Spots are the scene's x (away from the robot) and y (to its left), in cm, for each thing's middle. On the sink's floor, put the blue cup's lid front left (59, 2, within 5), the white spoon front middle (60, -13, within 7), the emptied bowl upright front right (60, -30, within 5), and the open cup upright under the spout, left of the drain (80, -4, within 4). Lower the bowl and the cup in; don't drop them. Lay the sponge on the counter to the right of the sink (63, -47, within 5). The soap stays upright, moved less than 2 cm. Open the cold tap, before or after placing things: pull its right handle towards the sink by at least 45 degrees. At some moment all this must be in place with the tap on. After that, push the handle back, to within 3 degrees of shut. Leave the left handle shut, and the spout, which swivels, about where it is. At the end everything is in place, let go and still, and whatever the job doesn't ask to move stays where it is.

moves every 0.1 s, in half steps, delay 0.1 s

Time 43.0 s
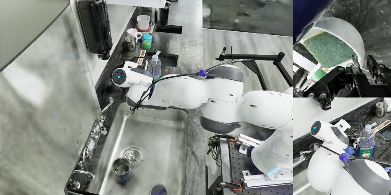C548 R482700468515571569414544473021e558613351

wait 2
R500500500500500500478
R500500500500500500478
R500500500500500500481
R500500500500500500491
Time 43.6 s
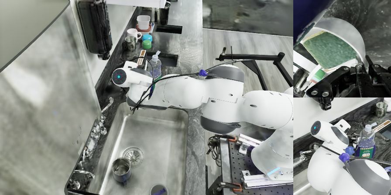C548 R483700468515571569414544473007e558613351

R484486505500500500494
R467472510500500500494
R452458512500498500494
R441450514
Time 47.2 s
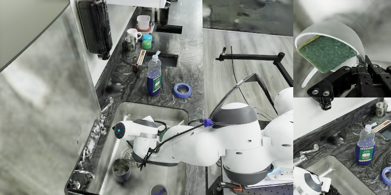C548 R514737400549574545416527547005e562617316

R488504519
R491504516
R494504513
R498504506
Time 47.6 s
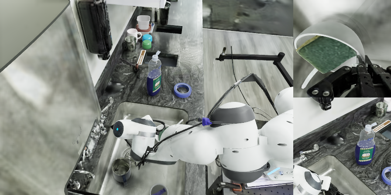C548 R513737402550574545417527548005e561619317

hold
hold
hold
hold
R500502500502500501514
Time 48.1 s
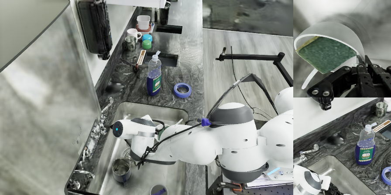C548 R512737403550574546417527549005e561620318

R500502500502500501509
R496486494500500500509
R489466490
R482444484497496501500
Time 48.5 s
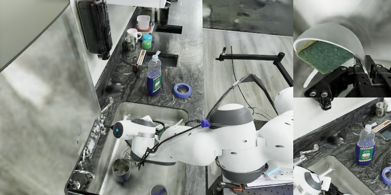C548 R513738403550573546417526549014e561620317

R481426479495494503500
R491426476488482505500
R502430473482470505500
R516440476472448508500
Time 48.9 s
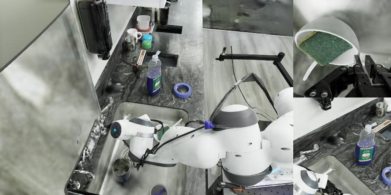C548 R508732402546574550414523545014e563617315

R531448476464432507500
R544454474458420505500
R555460467453412502500
R558464458448408498500
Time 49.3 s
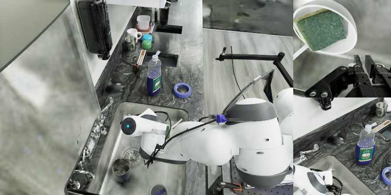C548 R506726403522582553403522506014e568603313

R557466453447406494500
R551464451446406491540
R543460453447404489540
R538456455447404487540
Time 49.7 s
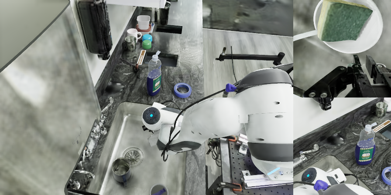C548 R513726401506591541412524459027e572586324

R533452458450402486540
R531450462455402483540
R530452466462400481536
R530456466467404479527
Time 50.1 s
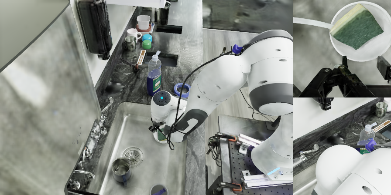C548 R516725399501597523438519424059e576575343

R533462464472410476518
R529468467478424478509
R525474474483434482500
R517484480489452488500
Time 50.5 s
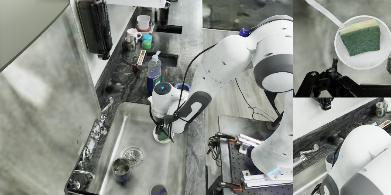C548 R520723396506599511477512403081e582570354

R513492485492464491500
R512498489496476494500
R509504492497484497500
R508502494497488497500
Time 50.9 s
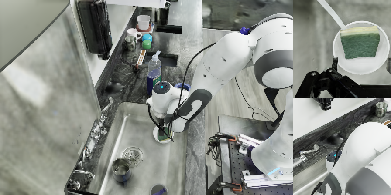C548 R521723396508599509488510401081e582570355

R506500496499490497500
R501496496498490499500
R499492496498490499500
R497490497498490499500
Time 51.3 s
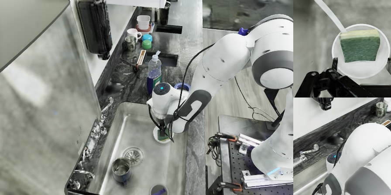C548 R522725395509599509489510401081e582570356

R497490497498490499500
R499490497498492499500
R501490496
R503490497
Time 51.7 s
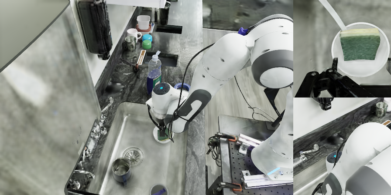C548 R521725395508599509492509401081e582570356

R505490497
R505492497
R503492497
R503496497
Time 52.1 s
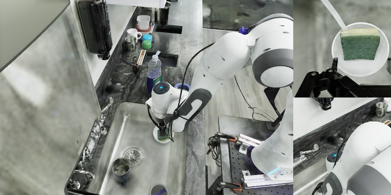C548 R521724395508599508493509401081e582570357

R505498497
R505500497
R505502497
R504502499
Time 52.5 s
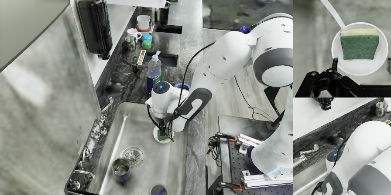C548 R521723395509599508493509401081e582570357

hold
hold
hold
hold
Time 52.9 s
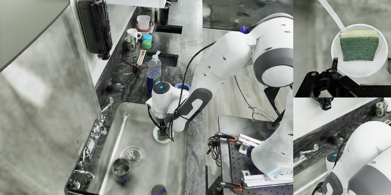C548 R522724395509599508493509401081e582570357

hold
R500514500501496503500
R503530499501494503500
R504556501501494503500
R503578505501494503500
R501586511
R498584512
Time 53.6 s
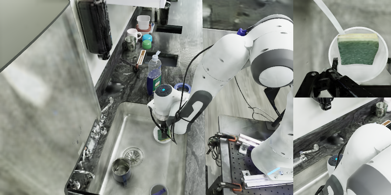C548 R524729394508599508496508400081e580572358

R492570512
R486556512
R480540510
R480528510
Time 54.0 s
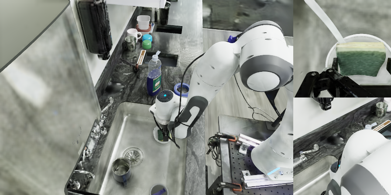C548 R526736395508599508496509400081e577576359

R482522509
R483520507
R485520508
R485520508
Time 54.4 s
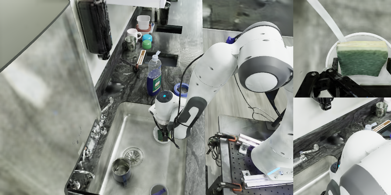C548 R525736395508599508496509400081e576577359

R487520506
R490516505
R495510503
R497504501
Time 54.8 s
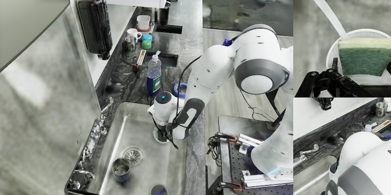C548 R523739396508599509497509400081e575579360

R499498497
R501494498
R501494498
R503494499
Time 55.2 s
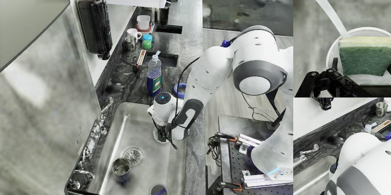C548 R523740396507599509497509400081e574580360

R503494497
R503494497
R503494497
R503494497
R503494497
R503494497500500500460
R503496497500500500460
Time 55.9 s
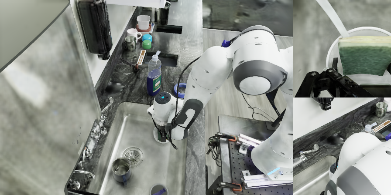C548 R523739396507599509497509400080e574580360

R505496497498500499460
R505498497498500499460
R504500499498500499460
R504500499500500500460
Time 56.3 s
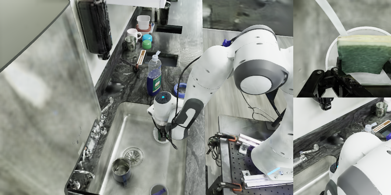C548 R523739396507599509497509400070e574579360

hold
hold
hold
hold
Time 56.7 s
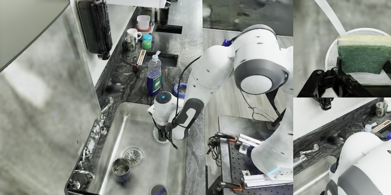C548 R523739396507599509497509400070e575579360

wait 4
R499484502
R499466502
R500432500
R502402501
R512376516499494504490
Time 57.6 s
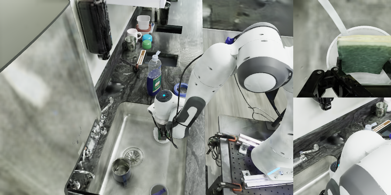C548 R522735396506599508496509400070e577576360

R522362530498488508490
R537360560496478518490
R550364586493470527490
R554380606490466532490
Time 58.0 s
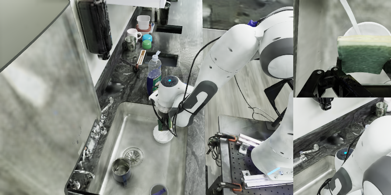C548 R524715403496600507504507400070e591564361

R541416582493474527490
R534430584493474527490
R515456551496480520490
R500464565495478523490
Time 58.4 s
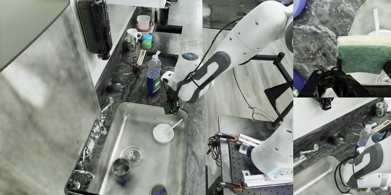C548 R531703417483599502515504401070e605557367

R493466586492476525490
R486476594489476526490
R481486597488478524490
R473516569491484516490
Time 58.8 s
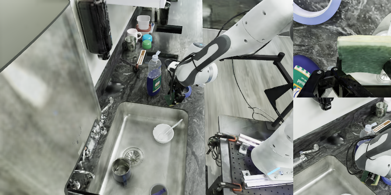C548 R533698428472596497525504403070e611557372

R467544542491490510490
R465564518492494506490
R465572505492496504490
R468562509494498504490
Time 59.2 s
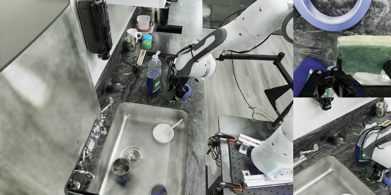C548 R533701434468594492530503405070e611559378

R470550514
R474532515
R476520515
R476512515
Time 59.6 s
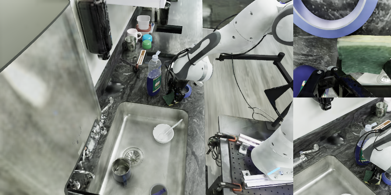C548 R533707434468594490532501405070e608563383

R477510513
R477510513
R482510511
R487510508
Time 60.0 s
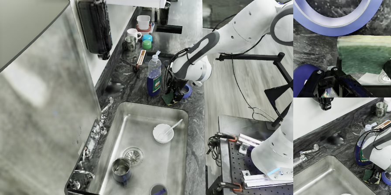C548 R531707435467594491531502405070e608563384

R492508504
R497504501
hold
hold
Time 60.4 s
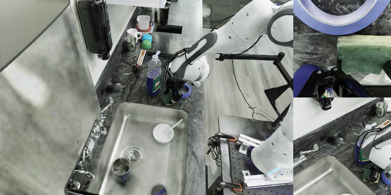C548 R529708436466594490531501405070e607565385

hold
R503500499501500498518
R503500499501500498518
R503500499501500498518
